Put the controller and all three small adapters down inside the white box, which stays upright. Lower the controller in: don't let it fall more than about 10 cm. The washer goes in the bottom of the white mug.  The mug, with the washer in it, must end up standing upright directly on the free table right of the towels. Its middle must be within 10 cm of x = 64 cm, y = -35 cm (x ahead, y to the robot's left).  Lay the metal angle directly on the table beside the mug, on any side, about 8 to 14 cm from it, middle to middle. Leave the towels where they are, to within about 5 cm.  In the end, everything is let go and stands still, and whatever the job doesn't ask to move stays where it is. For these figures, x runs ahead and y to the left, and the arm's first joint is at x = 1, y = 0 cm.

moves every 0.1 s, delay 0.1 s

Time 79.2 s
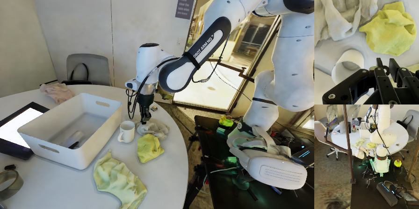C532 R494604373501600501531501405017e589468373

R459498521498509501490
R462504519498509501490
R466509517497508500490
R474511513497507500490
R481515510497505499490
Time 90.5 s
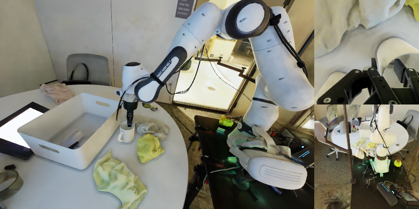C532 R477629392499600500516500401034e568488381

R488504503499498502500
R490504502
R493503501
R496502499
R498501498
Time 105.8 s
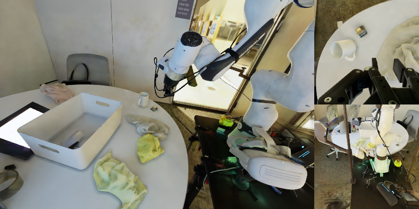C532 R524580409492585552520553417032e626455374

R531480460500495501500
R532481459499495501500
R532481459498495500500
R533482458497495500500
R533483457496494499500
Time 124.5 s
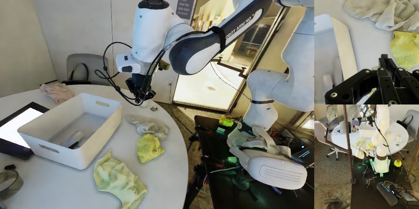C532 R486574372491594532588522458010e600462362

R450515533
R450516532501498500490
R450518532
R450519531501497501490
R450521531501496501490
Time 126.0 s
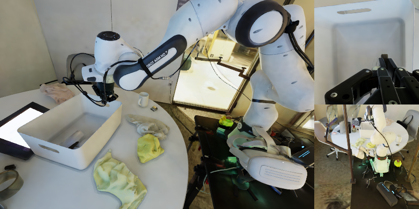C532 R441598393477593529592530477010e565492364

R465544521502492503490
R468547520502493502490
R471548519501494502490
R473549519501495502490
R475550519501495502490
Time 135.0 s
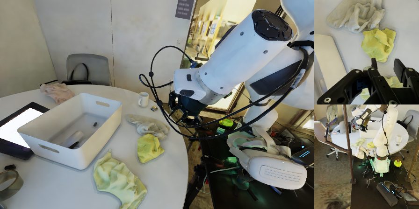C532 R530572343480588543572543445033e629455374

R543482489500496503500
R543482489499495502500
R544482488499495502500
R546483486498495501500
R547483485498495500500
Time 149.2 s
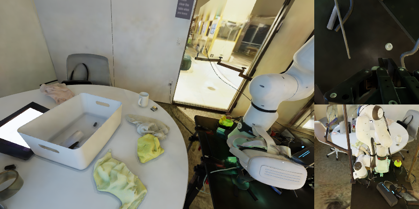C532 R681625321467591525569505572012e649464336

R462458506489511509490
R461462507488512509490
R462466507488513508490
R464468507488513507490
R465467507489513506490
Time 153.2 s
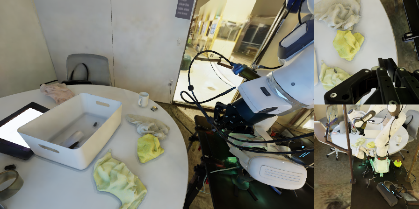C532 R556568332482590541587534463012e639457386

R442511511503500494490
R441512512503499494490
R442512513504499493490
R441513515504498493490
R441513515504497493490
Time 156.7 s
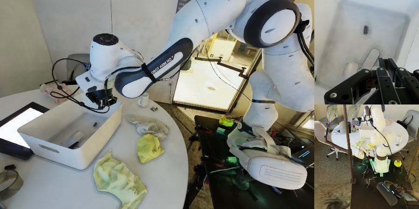C532 R441597382473592529596524511012e566490360

R462549523496487505490
R464553521497488504490
R466556520497489504490
R467557519498490503490
R470560517498492503490
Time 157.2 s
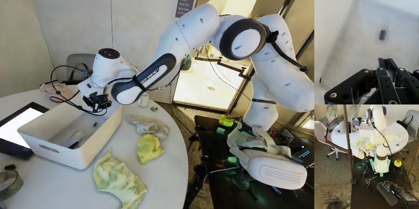C532 R430610389464591523592531522012e559502367

R472562515498493503490
R474563514498493503490
R477563513498494502490
R480560512498495502490
R483555510499495501490
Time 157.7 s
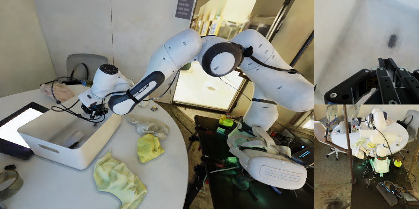C532 R422626393460590520590534526012e554518372

R486549508499496501490
R490539506499496501490
R492535505499497500490
R495532505499497500490
R497532505498497499490
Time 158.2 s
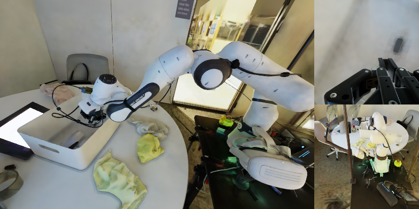C532 R418634394458589519589536528012e552529374

R499532506498497499490
R501530506499498499490
R502530506
R502530504499498498490
R502531504499498498490
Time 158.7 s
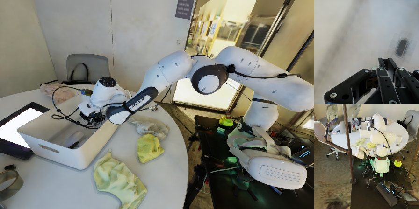C532 R417637394457588519588537528012e551534374

R503529505499498498490
R504527505499498497490
R505524505499498497490
R506522505499498497490
R507522504499498497490
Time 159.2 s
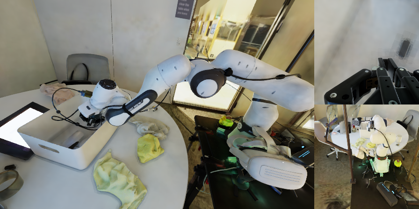C532 R416639395456588519588538528012e551538375

R508522504499498496490
R507520503499498497490
R504514502
R501506501
hold
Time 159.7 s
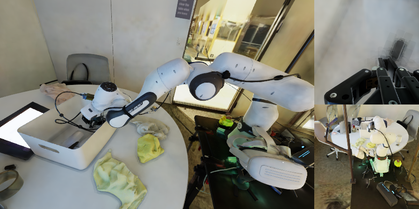C532 R418645396458589517589536529012e552541375

R499497499
R500497499
hold
hold
hold
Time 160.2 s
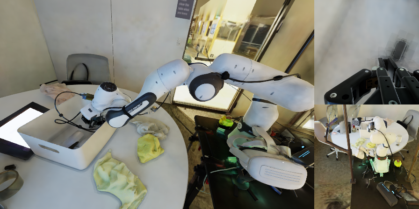C532 R417645396458589517588536530012e552542376

hold
hold
hold
hold
hold
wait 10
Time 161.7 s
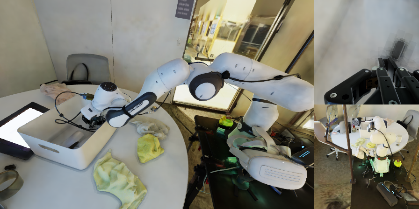C532 R418644396458589517589536530012e552541376

hold
hold
hold
R499500499500500500514
R499500499500500500513
R499500500500500500513
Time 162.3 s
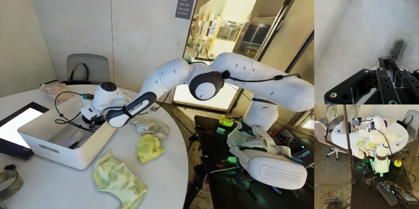C532 R418644396459589517589536530021e552541376

hold
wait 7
R501494499
R502487498
R505479497500502500500
R509474495500503499500
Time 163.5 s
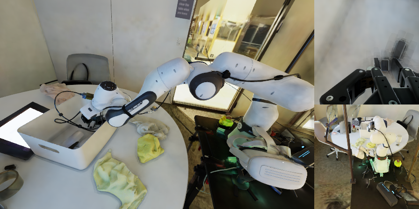C532 R417642396458589517588536530025e552538375

R514467491500506497500
R519462489501508496500
R525453485501512494500
R529446482502515493500
R534438478502520492500
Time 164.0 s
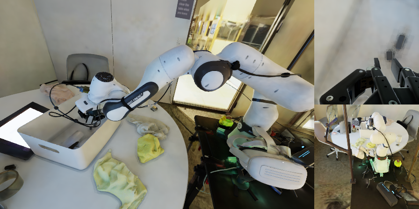C532 R419628391463590521592533522025e552525370

R538434476503523492500
R540432474504525492500
R540432473505527492500
R539435473506528494500
R536438474507528495500
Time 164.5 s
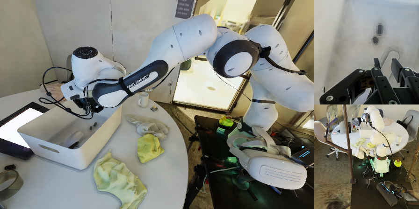C532 R431602379482593533597521494025e557507358

R536441474508527497500
R534442474510527499500
R536445475510525502500
R537448475511523504500
R542453476510521506500
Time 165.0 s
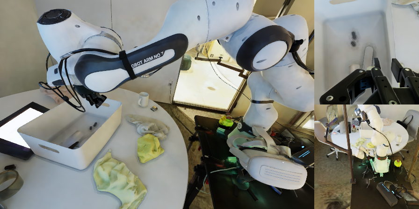C532 R445580366499590544592518464025e565497348

R548457477509520508500
R550465482508516508500
R550471485506513509500
R549477488505511509500
R549481490504510509500
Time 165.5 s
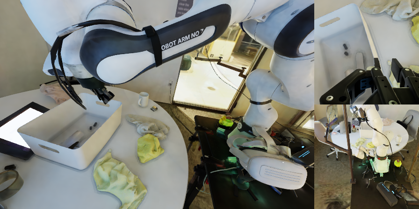C532 R461567355503587550581527448025e576485342

R548483490503508510500
R546485489503507511500e545457515
R545487488501506512500
R544489486500504513500
R544489485499503514500
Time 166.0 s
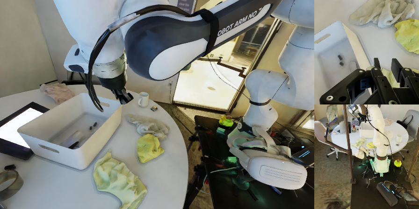C532 R479562350502585552572535440025e590472344

R545491485499503515500
R546492484498502515500
R545493485498502515500
R545494485497501515500
R544495485496501516500
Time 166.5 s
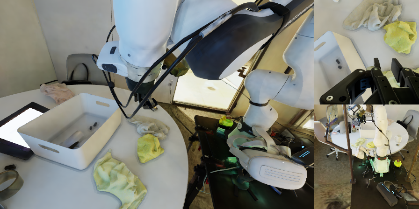C532 R496559344496585552565542436025e604462352

R543495485496500516500
R543496486496500516500
R543496486495499516500
R542496485495499516500
R542496485494498515500
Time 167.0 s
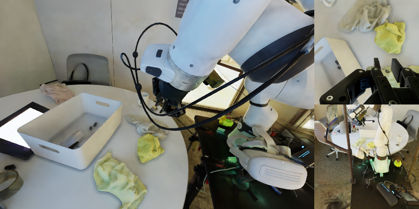C532 R514559338486586550557548434025e618456363

R542495485494498514500
R541495485494498514500
R540495485494497513500
R540495485494497513500
R540495485494497512500
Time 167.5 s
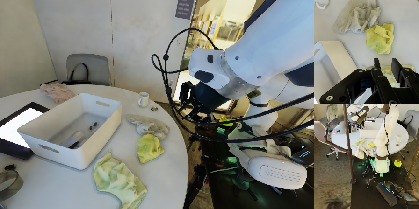C532 R532559333478586546553550432025e630455375

R540495485494496512500
R540494485495495511500e536507533
R540494486495495510500e535509532
R540494487495495509500
R542494487495495507500
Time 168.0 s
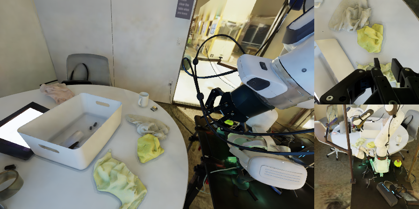C532 R549559327469585542553553433025e640457386

R544495487494495505500
R545494486495494504500
R546494487495494503500
R546494487495493502500
R546494487496492501500
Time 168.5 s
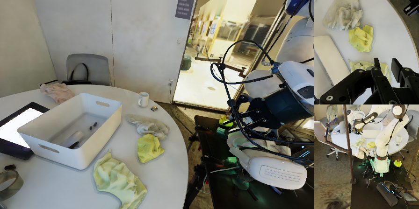C532 R567559323465586537558551436025e647461396

R546494487496490500500
R546494487496490499500
R546495487496487498500
R546495488497485496500
R546494488498484495500
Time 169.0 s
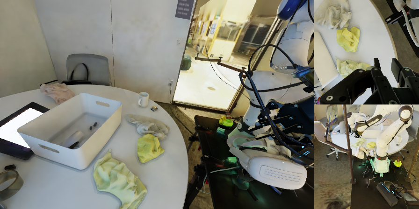C532 R585559319464588532568548444025e648465406

R546494488498482493500e497517529
R545494488498480492500e494516528
R545495489498479492500
R545496490498478492500
R545498491498478493500
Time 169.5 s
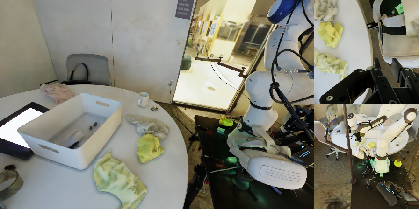C532 R603560316468592525584539462025e644470414

R545500492498478493500
R545502493498479494500
R545503494499479495500
R544507496499480496500
R544510498499480497500
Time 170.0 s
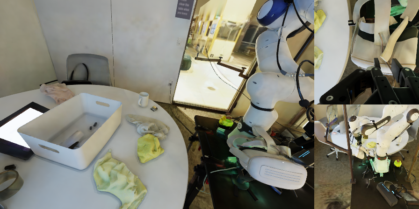C532 R621562315471594518594531486025e637473420

R543512499499481498500
R540517501499483500500
R537522502499485502500
R534526503499487503500
R530531505500490505500
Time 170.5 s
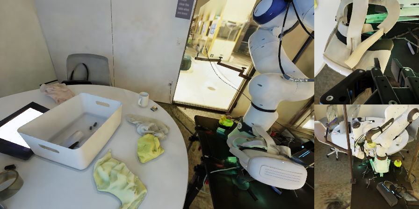C532 R636570319468593517595531507025e630473419

R528535506500493506500
R526537507501494507500e507479471
R525540504501494506500e512474462
R525543501502493504500
R525544499503492502500
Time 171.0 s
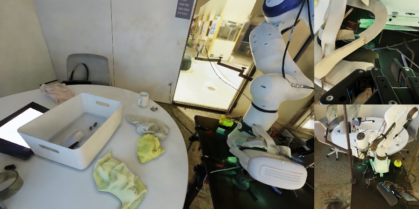C532 R643583325459589517591538518025e631467411

R525546495504490499500
R525547491504488497500
R523548484504486493500
R520548478505483491500
R514539476504484491500
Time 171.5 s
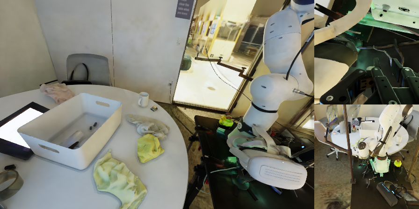C532 R649600325460590517588533533025e636459393

R510534476503486492500
R510531476502487492500
R509529476501488492500
R509527478501489492500
R509521481501492494500
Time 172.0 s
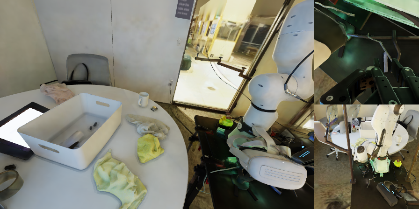C532 R650611321464592516585525547025e641455374

R510518482500494495500
R510516482499495495500
R510515481499495495500
R510512483498497496500
R510511484498498496500
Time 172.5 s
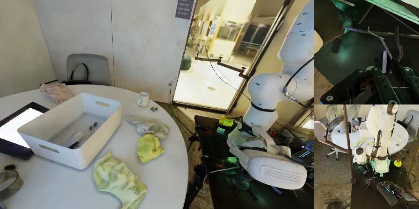C532 R649617320466593517582521553025e642455362

R510510485497499497500
R509511485497499497500
R508512485497499497500
R509510485497500497500
R510508486497500496500
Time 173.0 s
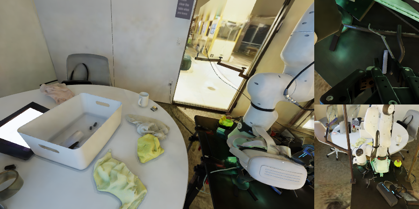C532 R649620319466592516581520555025e642456356

R510505486497500496500
R510503486496500497500
R509502485496500497500
R509502485496500497500
R507502488497501497500
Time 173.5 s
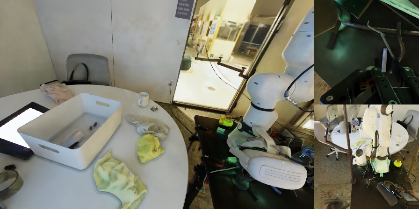C532 R651621318467593515581520555025e641457353

R504502493
R502501497
hold
hold
hold
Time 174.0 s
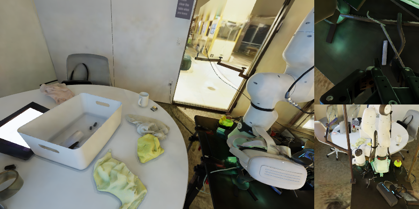C532 R652622316469594514582519553025e641457351

hold
R500504502
R500509503501501501500
R501514504502502500500
R501518505503503500500
R501519504503503499500
R501519503503502499500
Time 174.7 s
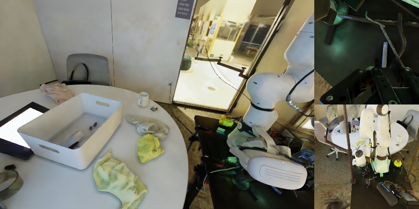C532 R651625317468594514583520553025e640459345

R501518502502502499500
R501516502
R501513501
R501512501
R501511501
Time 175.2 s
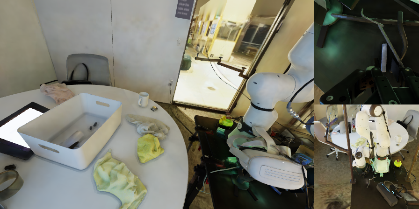C532 R651630317469594516584518552025e638462335

R501509501
R502508501
R502506501
R502504501
R502503501
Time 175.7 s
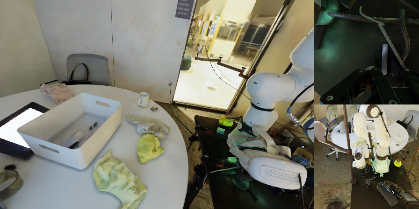C532 R650633318470594517584518551025e637464331

R502501500
R502501500
hold
hold
hold
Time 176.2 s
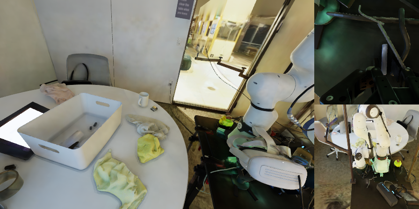C532 R651633318470594517584518551025e637464330

hold
hold
hold
hold
hold
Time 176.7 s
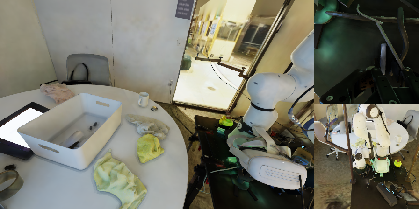C532 R651634318469594517584518551025e638464330

R500500500501500500475
R500500500501500500475
R500500500501500500479
R500499501501500500489
R499499501501500500492
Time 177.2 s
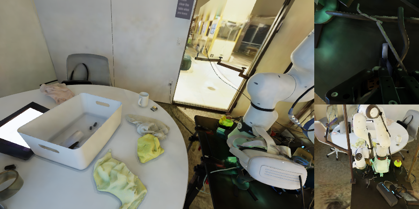C532 R651634317470594517584518551008e638465330

R499499501501500500492
R499499501501500500492
hold
hold
hold
hold
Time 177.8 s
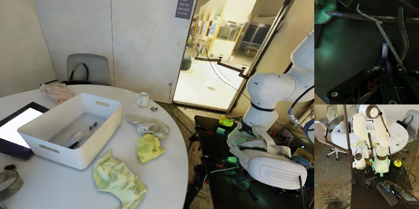C532 R651634318470594517584518551008e638465330

hold
hold
hold
hold
R500495500
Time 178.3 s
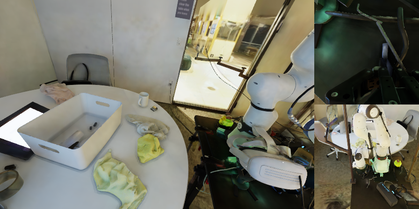C532 R651634318470594518584517552008e638464330

R501491500
R501487499
R500483497
R498481498
R497481499497500501492
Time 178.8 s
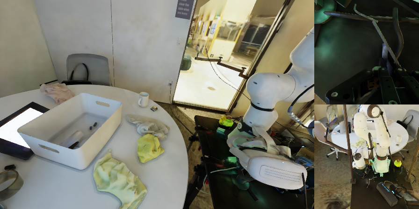C532 R653631318471594520584516551008e638463334

R496481500497500502492
R496481500497500502492
R496481500497500502492
R496482499497500502492
R496482499497500502492
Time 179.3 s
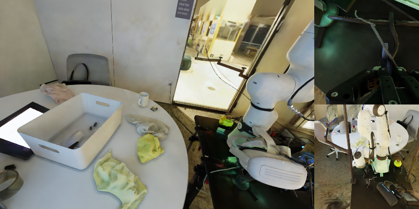C532 R653626318470593520585517550008e640459342

R496481499496500502492
R497480500496500502492
R498480500496500503492
R499478500496500503492
R500476500495500504492
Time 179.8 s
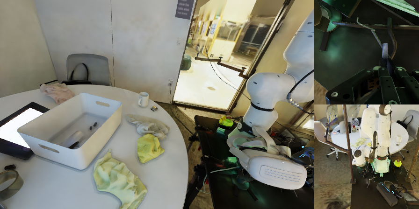C532 R653621319469593520586518548008e642457353

R500472502495500504492
R501468503494501505492
R500462504493502506492
R500456505492503506492
R496452505492505505492
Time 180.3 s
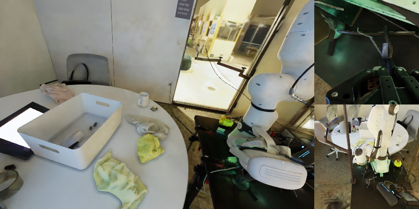C532 R654611322464591520587524543008e642456370

R493449504492506504492
R486445502493507502492
R481441500494509500492
R476439498496510497492e476531585
R474439497497511495492e482533576
